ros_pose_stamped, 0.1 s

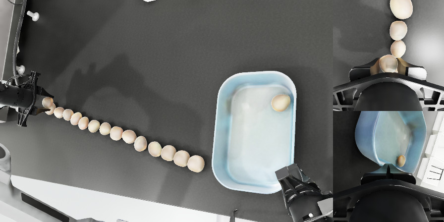R 204 -107 70, 70 40 -59, 50 32 81, 0. L 348 635 60, 11 11 -99, -97 22 -8, 35. Camera 172 -218 693, 19 53 -83, 12 -85 -52
right_pose: {position: {x: 0.2035, y: -0.1071, z: 0.0701}, orientation: {x: 0.435, y: 0.777, z: 0.391, w: 0.232}}
right_gripper: {position: 0.0000}
left_pose: {position: {x: 0.3481, y: 0.6349, z: 0.0602}, orientation: {x: -0.624, y: 0.778, z: 0.009, w: 0.076}}
left_gripper: {position: 0.0355}

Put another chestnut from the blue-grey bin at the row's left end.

right_pose: {position: {x: 0.2038, y: -0.1070, z: 0.0701}, orientation: {x: 0.435, y: 0.777, z: 0.391, w: 0.233}}
left_pose: {position: {x: 0.3512, y: 0.6770, z: 0.0714}, orientation: {x: -0.614, y: 0.781, z: 0.020, w: 0.114}}
left_gripper: {position: 0.0169}
